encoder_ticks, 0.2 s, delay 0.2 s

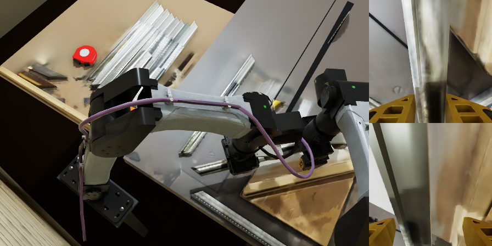R joints 32 139 127 -84 -9 72, 367 -50 65, -16 8 -98, -65 -76 5, 58. L joints -45 111 83 -63 0 -3, 252 61 67, -2 1 -100, -66 -75 0, 22. Camera -15 14 817, 33 25 -91, 59 -80 -1
2413,3633,3496,1098,1948,2870,58,1541,3312,2992,1332,2049,2009,22

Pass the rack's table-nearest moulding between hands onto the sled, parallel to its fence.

2425,3607,3449,1142,1943,2883,57,1533,3309,3012,1315,2047,1995,0
